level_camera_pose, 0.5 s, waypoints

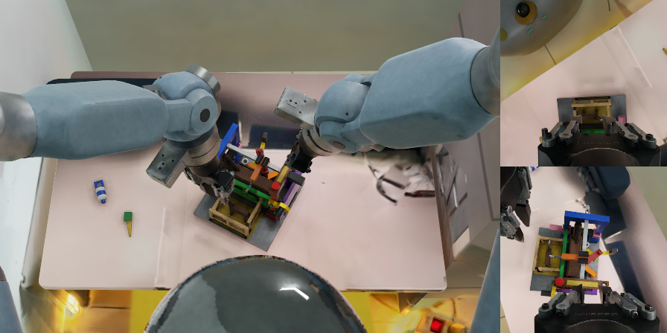R 73 1018 507, -21 95 24, 41 -14 90, 25. L -57 1052 444, 14 99 -5, -83 14 55, 31. Camera 1215, 0 90 43, 100 0 0
R518754377479595524541486590025 L486763361514599495417514555031

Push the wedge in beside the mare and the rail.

R511750378467583545531465588025 L466767358514597482411520540032
